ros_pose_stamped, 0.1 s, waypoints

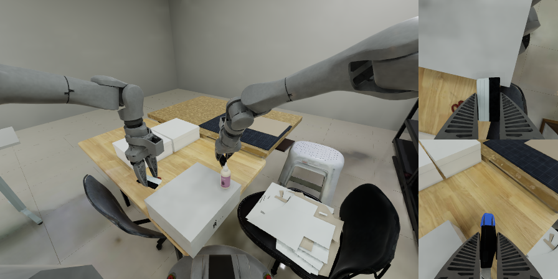R 420 -23 153, 50 11 -86, 20 -98 0, 33. L 272 277 159, -1 -1 -100, -90 43 0, 45. Base. Camera -233 26 628, 87 2 -50, 1 -100 -2
right_pose: {position: {x: 0.4199, y: -0.0228, z: 0.1531}, orientation: {x: -0.959, y: -0.099, z: -0.262, w: 0.028}}
right_gripper: {position: 0.0334}
left_pose: {position: {x: 0.2721, y: 0.2768, z: 0.1588}, orientation: {x: 0.532, y: -0.846, z: 0.003, w: 0.006}}
left_gripper: {position: 0.0450}
base: {forward: 0.0000, left: 0.0000, turn_left: 0.000}

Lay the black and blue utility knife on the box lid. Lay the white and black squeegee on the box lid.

right_pose: {position: {x: 0.4141, y: -0.0140, z: 0.1527}, orientation: {x: -0.961, y: -0.082, z: -0.264, w: 0.025}}
right_gripper: {position: 0.0280}
left_pose: {position: {x: 0.2598, y: 0.2646, z: 0.1473}, orientation: {x: 0.532, y: -0.846, z: 0.003, w: 0.004}}
left_gripper: {position: 0.0400}
